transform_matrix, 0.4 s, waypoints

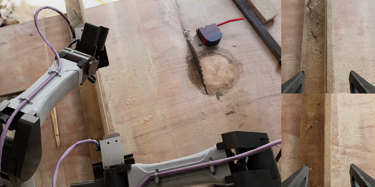R 108 65 104, 51 6 -86, 4 -100 -4, 51. L 450 81 110, 61 2 -79, 3 -100 0, 55. Camera -33 20 895, 38 -8 -92, -21 -98 0
right matrix: 0.861 0.042 0.508 0.108 0.015 -0.998 0.056 0.065 0.509 -0.040 -0.860 0.104; gripper: 0.051
left matrix: 0.793 0.026 0.609 0.450 0.018 -1.000 0.019 0.081 0.609 -0.004 -0.793 0.110; gripper: 0.055

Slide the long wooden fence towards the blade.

right matrix: 0.866 0.026 0.500 0.097 0.027 -1.000 0.006 0.064 0.500 0.008 -0.866 0.108
left gripper: 0.054
